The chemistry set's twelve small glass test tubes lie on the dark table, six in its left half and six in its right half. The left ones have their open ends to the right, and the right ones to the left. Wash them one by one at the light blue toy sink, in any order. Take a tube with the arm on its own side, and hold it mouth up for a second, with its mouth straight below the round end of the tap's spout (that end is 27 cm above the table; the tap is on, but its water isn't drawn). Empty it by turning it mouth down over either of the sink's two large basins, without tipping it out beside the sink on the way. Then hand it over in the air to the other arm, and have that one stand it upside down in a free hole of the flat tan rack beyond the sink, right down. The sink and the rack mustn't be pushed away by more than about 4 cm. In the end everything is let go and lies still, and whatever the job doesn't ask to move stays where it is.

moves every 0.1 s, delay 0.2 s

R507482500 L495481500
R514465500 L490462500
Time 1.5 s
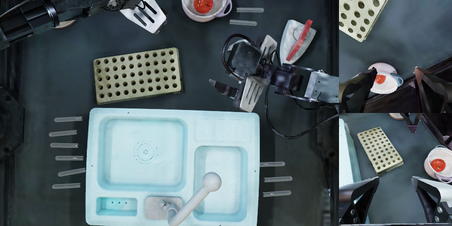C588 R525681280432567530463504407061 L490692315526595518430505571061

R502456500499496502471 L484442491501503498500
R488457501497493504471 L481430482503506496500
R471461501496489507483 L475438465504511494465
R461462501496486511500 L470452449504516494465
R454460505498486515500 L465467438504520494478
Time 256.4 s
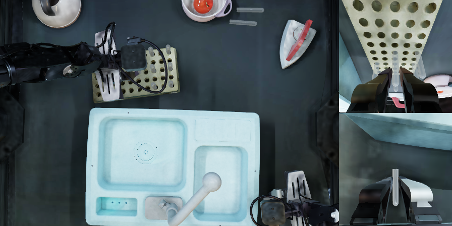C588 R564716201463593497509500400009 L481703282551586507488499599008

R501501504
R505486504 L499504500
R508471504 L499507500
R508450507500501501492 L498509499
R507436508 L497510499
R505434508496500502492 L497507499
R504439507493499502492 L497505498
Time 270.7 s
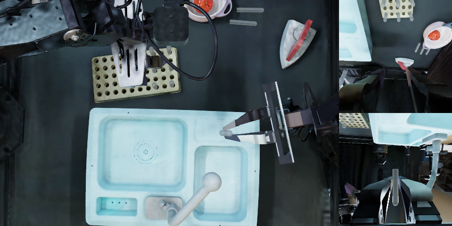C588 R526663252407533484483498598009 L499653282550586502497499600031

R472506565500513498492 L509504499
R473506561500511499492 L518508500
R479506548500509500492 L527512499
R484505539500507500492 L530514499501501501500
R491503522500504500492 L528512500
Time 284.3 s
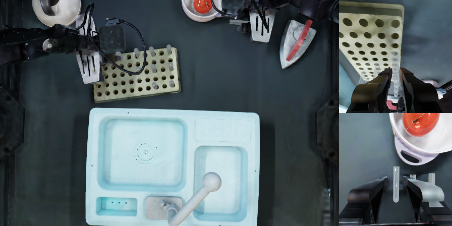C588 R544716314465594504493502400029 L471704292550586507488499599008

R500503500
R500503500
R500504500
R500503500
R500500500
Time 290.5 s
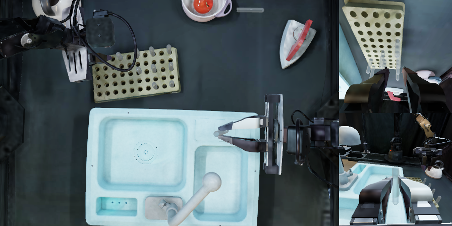C588 R524662239400502499501509400009 L468685291550587505488501599025

R513503462493489517492 L557436487502507499500
R515503471494491513492 L562446482502506500500
R515503477495492510492 L561452479502505500500
R510503488497495505492 L549462481502504499500
R505504493499497501492 L538469484501503498500
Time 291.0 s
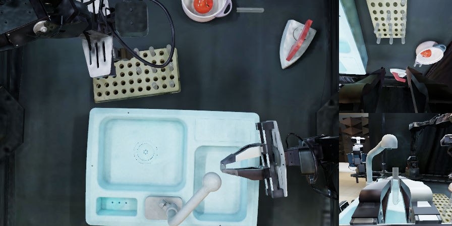C588 R528663225404477486514502401009 L489661286549587503494500600031

R503504498 L522480491
R502504498 L510487496
R502505497 L505491499
R502504497 L504492499
R502504498 L503493499
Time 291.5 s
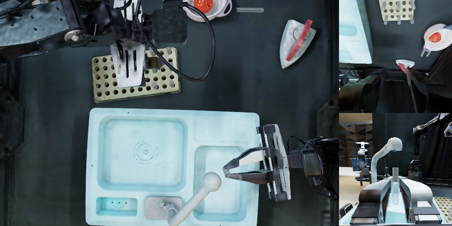C588 R529662224405474485515502401009 L498655282550587501497500600031

R502504497 L503492499
R502505498 L503492499
R502504497 L503492499
R502504498 L503492499
R502504497 L503492499
R502504498 L503494499
R502505497 L502494499
R502504498 L502495499
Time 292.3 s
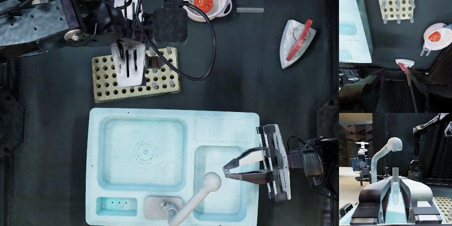C588 R529662224405474485515502401009 L498654282550587502497500600031

R502504497 L502494499
R502504498 L502494499
R502505497 L502495499
R502504497 L502495499
R502504497 L502497499
R502504497 L501497499
R502504497
R502504497
R502504498
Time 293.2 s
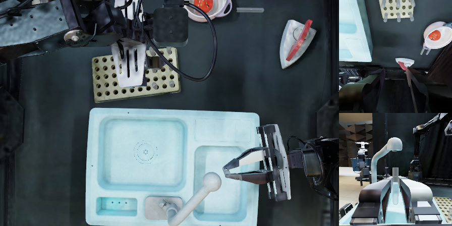C588 R529662224405474485515502401009 L499653282550586502497499600031

R502504498 L500498500
R502504498
R501503498
R501502499
R491498497
R472491494
R465487494
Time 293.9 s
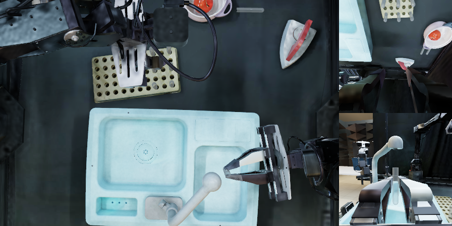C588 R529663224404476484516501401009 L499653282551586502497499600031

R476488497
R488492501
R495494501
R497494501
R498494501
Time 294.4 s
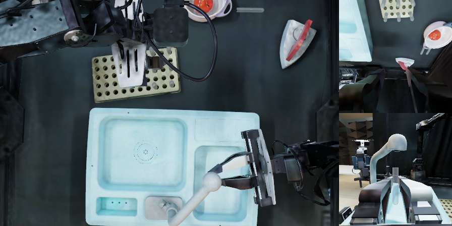C588 R521661222404477483517501401009 L499653282551586502497499600031

R498494501
R497494501
R498494501
R498494501
R498494501
R498495501
R498495501
R497495501
R498496501
R499497501
R499498501
R499498501
hold
hold
R499498500
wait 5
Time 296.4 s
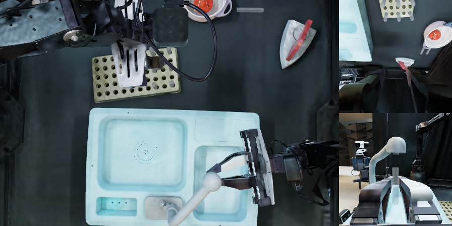C588 R520660222404476484516501401009 L499653282551586502497499600031

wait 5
R515500499512500499492
R529501497524500497492
R534505495538499497492
R531509492547498498492
R520511492552498501492
R511511494554498503492
R505511497555497504492
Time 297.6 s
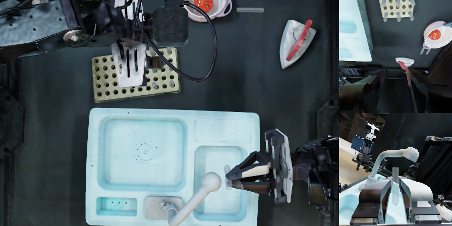C588 R531660219405486473515558420009 L499653282551586502497499600031

R504510498556497505492
R502507500555496507492
R501505499554495508492
R500504498554493510492
R500504497553491511492
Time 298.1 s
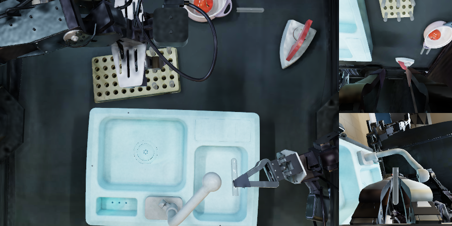C588 R533664219407503463505600497009 L499653282551586502497499600031

R499504496552489512492
R499503497553488513492
R498503499553487513492
R498503502553488513492
R498503507550489513492
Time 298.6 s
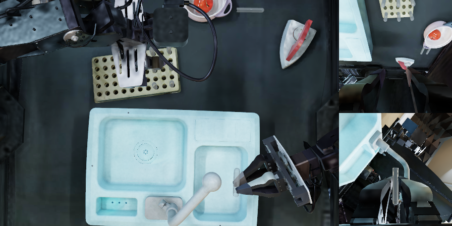C588 R533665218412517456477566572009 L499653282551586502497499600031

R497502508546490512492
R497502509536493509492
R496501508527495507492
R497501506515498504492
R497501504507500501492
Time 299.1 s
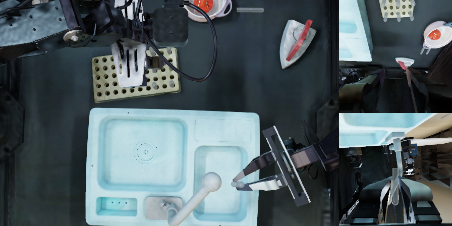C588 R533664222413529459458505591009 L499653282551586502497499600031

R497502502
R497502501
R498501500
R498501500
R493501518501504499492
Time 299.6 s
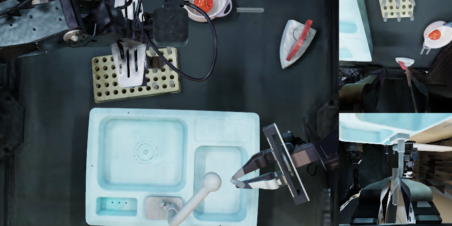C588 R532664223413529461459500591009 L499653282551586502497499600031

R488500537501509499492
R486501559501515498492
R486503570501517497492
R484503572501517496492
R481503571501516495492
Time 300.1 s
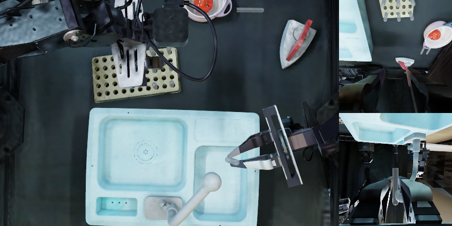C588 R529663239408530474472499596009 L499653282551586502497499600031

R476503569500514496492
R472503569500514498492
R472505566500513499492 L510504500
R473506561500512499492 L520508501
R480506549500509499492 L528513500500500501500
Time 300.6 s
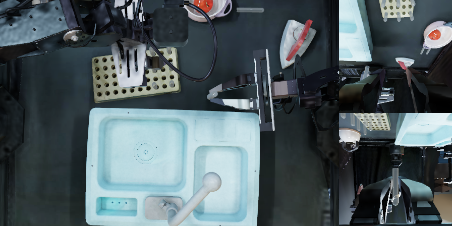C588 R519664270406535495495499600009 L499653282551586502497499600031

R485506539500507500492 L530515499
R492503522500504500492 L529513499
R496501511 L526511499
R497501504 L520508500
R498501503 L514505500
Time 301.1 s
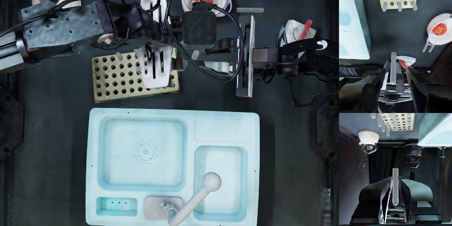C588 R514666283406535504503499600009 L511657282550586502497499600031

R498500503 L508504500501500500494
R499501502 L505502500501500500494
R499501502 L503502500
R499501503 L503503499
R499501503 L503502499
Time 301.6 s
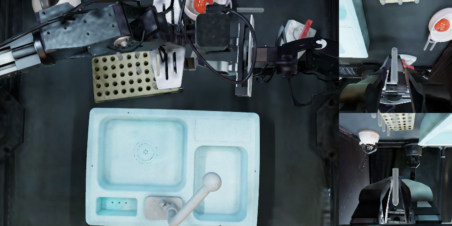C588 R513666284406535504503499600009 L514658282550586503497499600026

R499501503 L502502500
R499501503 L502502500500500500474
R499501502 L502502500500500500474
R499501503 L502503500500500501488
R499500501 L502503500500500501493
L502502501500500500493
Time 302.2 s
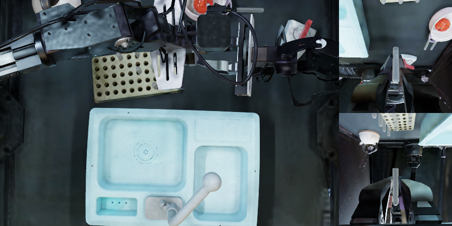C588 R513666284406535504504499600009 L514658282550586503497499600008

L502502500500500500493
L502503500
L502501500
L502502500
L502502500
L502501500
L502503500
L502502500
L502502499
L502502499
L503501499
L502502499
L502502499
L502501499
L502503499
L502501499
L502503499
L502502499
L502501499
L502502499
L502503499
L502502499
L502501499
L502503499
L503502500
L502502499
R500500500500500500517 L502502499
R500500500500500500517 L502502499
R500500500500500500513 L502503499
L502503499
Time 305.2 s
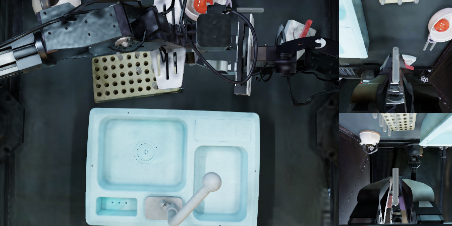C588 R513666284406535504504499600022 L514658282550587503497498600008

L502502499
hold
hold
R512496499
R524491499
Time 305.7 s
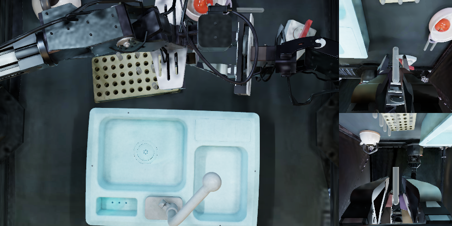C588 R513666284406535504504499600024 L514659282550587503497499600008

R532486511495508501500
R533483524491517503500
R529485539481530505500
R525485551473539507500
R526492554466544509500 L483513501499498506493
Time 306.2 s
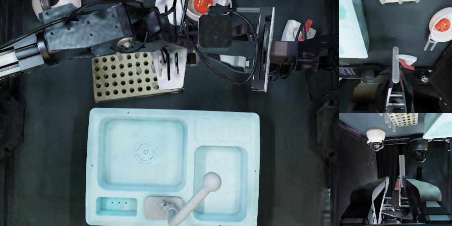C588 R523659290407532516521511597024 L514659282550587503497499600008

R529494553463546512500 L467527502498497513493
R532500542461546513500 L445539502498496521493
R533505532459545514500 L432541504499495524493
R534513516456543514500 L427541504499495523493
R534519506455542513500 L428540503499495521493
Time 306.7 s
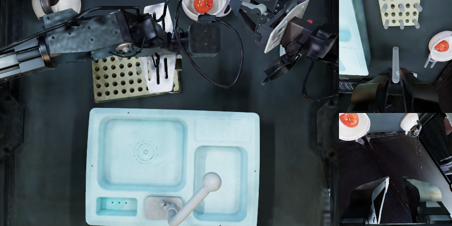C588 R535658309427540555566563541024 L500671281531595502494500600008

R534524498454542512500 L441540502499496515493
R533527494454541510500 L452541501500497510493
R535534502454541505500 L469541501500498502493
R538539512452542501500 L481540502501498497493
R538540522451541501500 L489532503501499496493
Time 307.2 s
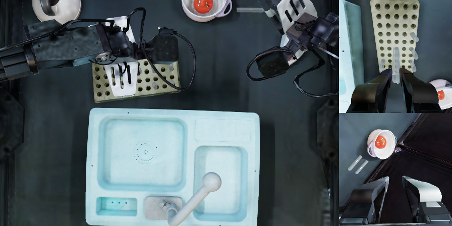C588 R549668309455572554552570451024 L478690281511599501490500599008

R535538527450539504500 L492524502500499497493
R526533526454532509500 L492514501
R518528524460527512500 L492508502
R506526516475517510500 L493505501
R496527507487508506500 L493504502
